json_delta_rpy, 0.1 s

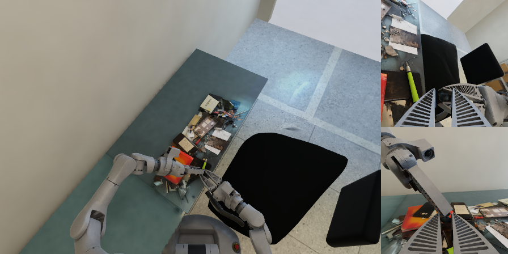R 464 -31 117, 71 69 -17, 70 -71 3, 20. L 474 -15 130, 10 -83 -55, -53 -51 67, 31. Camera 73 11 1279, 50 2 -87, 1 -100 -1

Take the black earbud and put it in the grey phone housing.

{"right": {"position": {"x": 14.6, "y": 0.1, "z": -1.8}, "rotation": {"roll": -0.6, "pitch": 1.4, "yaw": -1.1}, "grip": 0.11}, "left": {"position": {"x": -1.3, "y": 11.0, "z": 7.9}, "rotation": {"roll": 0.1, "pitch": -0.1, "yaw": 0.2}, "grip": 0.26}}
